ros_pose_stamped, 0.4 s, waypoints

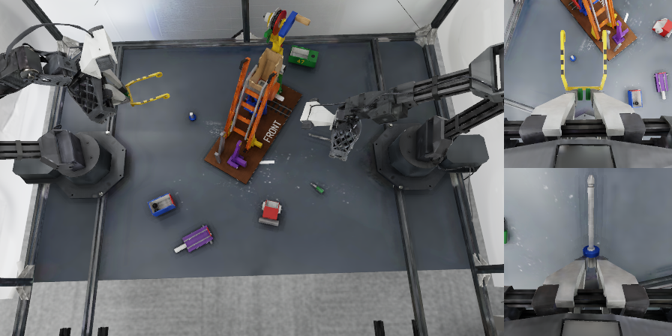R 39 -269 55, -1 -9 -100, 94 -34 2, 9. L 68 277 299, 17 -47 -86, -94 -33 0, 18. Camera -319 -13 968, 30 1 -95, -2 -100 -1
right_pose: {position: {x: 0.0392, y: -0.2691, z: 0.0545}, orientation: {x: 0.819, y: 0.572, z: -0.031, w: 0.033}}
right_gripper: {position: 0.0093}
left_pose: {position: {x: 0.0676, y: 0.2768, z: 0.2987}, orientation: {x: 0.788, y: -0.558, z: 0.214, w: 0.150}}
left_gripper: {position: 0.0178}

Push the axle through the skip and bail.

right_pose: {position: {x: -0.1007, y: -0.2011, z: 0.0617}, orientation: {x: 0.752, y: 0.659, z: -0.005, w: 0.015}}
right_gripper: {position: 0.0000}
left_pose: {position: {x: 0.0674, y: 0.2767, z: 0.2989}, orientation: {x: 0.787, y: -0.559, z: 0.213, w: 0.150}}
left_gripper: {position: 0.0000}
